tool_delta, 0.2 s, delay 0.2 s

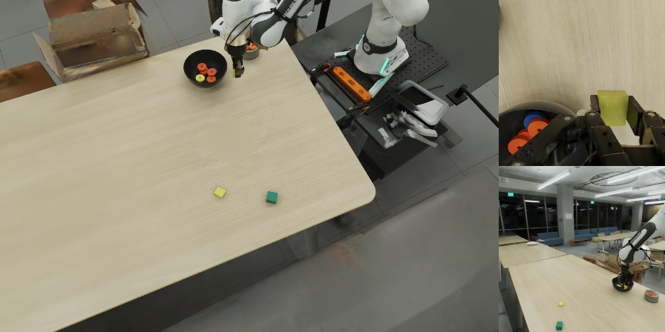R -42 1191 999, -1 100 -2, 23 -1 -97, 27. Camera 1303, 0 89 45, 100 0 0

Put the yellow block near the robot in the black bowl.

R436412512501502499473
